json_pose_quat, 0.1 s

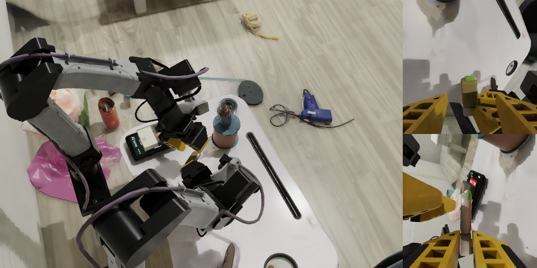R 243 60 381, -3 90 -44, 27 -42 -87, 12. L 261 110 399, 28 -45 -85, 54 -66 52, 55. Camera 73 -411 1346, 20 49 -85, 92 -38 0
{"right": {"position": [0.243, 0.060, 0.381], "rotation": [0.524, -0.840, -0.126, -0.058], "gripper": 0.012}, "left": {"position": [0.261, 0.110, 0.399], "rotation": [0.268, 0.909, 0.313, 0.059], "gripper": 0.055}}

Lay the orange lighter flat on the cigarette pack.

{"right": {"rotation": [0.524, -0.840, -0.126, -0.059], "gripper": 0.006}, "left": {"position": [0.259, 0.109, 0.394], "rotation": [0.263, 0.909, 0.321, 0.045], "gripper": 0.054}}
